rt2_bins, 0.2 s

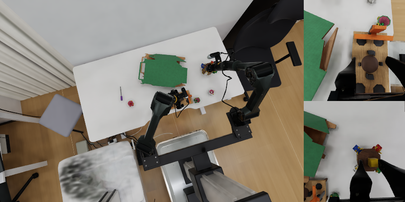R 387 -304 115, 38 1 -93, -1 -100 -2, 45. L 238 -25 40, 4 -51 -86, -100 -7 0, 82. Camera 42 257 1255, 20 -6 -98, -29 -96 0

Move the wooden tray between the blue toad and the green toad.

0 128 128 128 128 128 128 137 128 128 129 128 128 128 47
